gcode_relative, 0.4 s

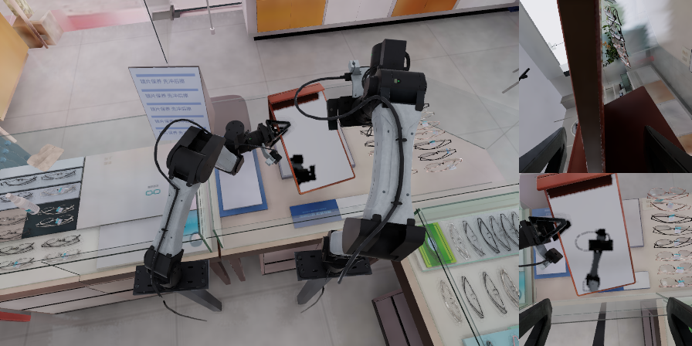R 274 -270 520, 49 3 -87, 2 -100 -2, 97. L 436 -142 283, 31 -95 1, 30 8 -95, 65. Camera -177 -27 1090, 49 -2 -87, -8 -100 -2

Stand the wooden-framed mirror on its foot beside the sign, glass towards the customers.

T1 G91 G1 X0.0 Y0.0 Z0.0 A0.0 B0.0 C0.0 S98.2
T2 G91 G1 X-0.7 Y-0.7 Z-0.6 A0.1 B-0.2 C-0.1 S60.1
